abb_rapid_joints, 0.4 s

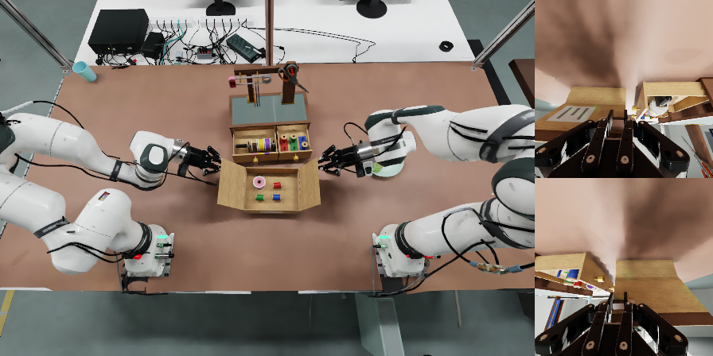R joints 17 -4 11 -159 100 130 30, 300 -192 129, -2 84 -55, -100 -1 2, 25. L joints 67 55 -81 -166 -15 183 -81, 309 206 109, -2 -80 -60, 100 -2 -2, 25. Camera -110 8 1027, 37 1 -93, 0 -100 -1
T_ROB_R: MoveAbsJ [17.1,-4.0,11.1,-159.4,100.4,129.8,30.3], vmax, fine, tool0;
T_ROB_R: g_MoveTo 24.7;
T_ROB_L: MoveAbsJ [66.9,55.1,-81.2,-166.2,-14.7,183.0,-81.2], vmax, fine, tool0;
T_ROB_L: g_MoveTo 24.8;

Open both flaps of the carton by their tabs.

T_ROB_R: MoveAbsJ [15.6,-0.1,9.6,-159.0,101.8,129.3,24.7], vmax, fine, tool0;
T_ROB_R: g_MoveTo 0.0;
T_ROB_L: MoveAbsJ [67.7,60.4,-77.9,-166.2,-12.9,184.6,-77.1], vmax, fine, tool0;
T_ROB_L: g_MoveTo 0.1;
